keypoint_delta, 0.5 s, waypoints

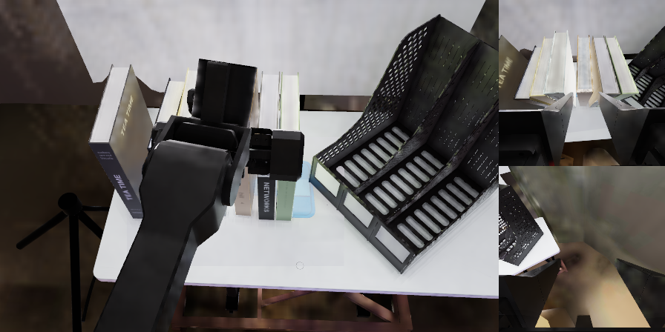R 502 448 -33, 43 65 63, 82 1 -57, 86. L -37 478 351, 6 73 69, 99 1 -10, 37. Camera 736, -3 84 55, 100 3 0

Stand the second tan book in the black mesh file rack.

R500500500496500503504500497 L502534532496500501505500500
